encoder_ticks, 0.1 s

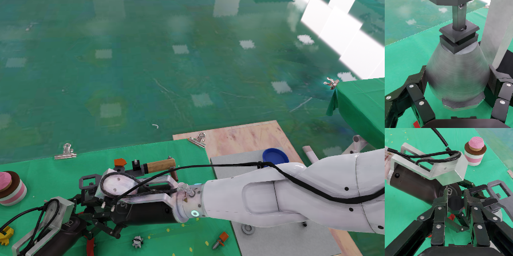R joints 101 -61 -129 74 39 -23 -56, 460 98 232, 28 83 -49, 95 -31 2, 23. L joints -63 64 121 -39 97 -46 -94, 554 105 90, 76 -50 -42, -55 -84 0, 80. Camera 220 -48 763, 63 -19 -75, -20 -98 7
3194,1356,584,2893,2490,1788,1406,23,1327,2774,3424,1600,3151,1528,982,80

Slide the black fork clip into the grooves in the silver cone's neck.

3188,1349,581,2883,2488,1780,1408,10,1328,2750,3370,1558,3177,1555,1005,66
